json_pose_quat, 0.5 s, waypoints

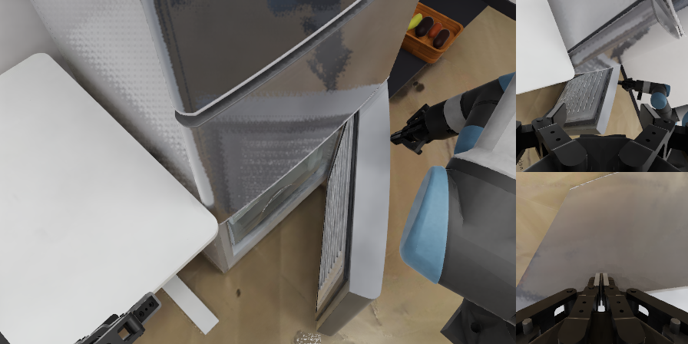R 339 -549 -107, 48 18 -86, -37 93 -1, 2. L 356 98 219, 18 -84 -51, -36 -54 76, 85. Camera 187 59 757, 33 -33 -89, -71 -71 0
{"right": {"position": [0.339, -0.549, -0.107], "rotation": [0.261, -0.184, 0.946, 0.046], "gripper": 0.002}, "left": {"position": [0.356, 0.098, 0.219], "rotation": [0.465, 0.862, -0.115, 0.169], "gripper": 0.085}}

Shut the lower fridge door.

{"right": {"position": [0.368, -0.514, -0.108], "rotation": [0.289, -0.108, 0.951, 0.032]}}
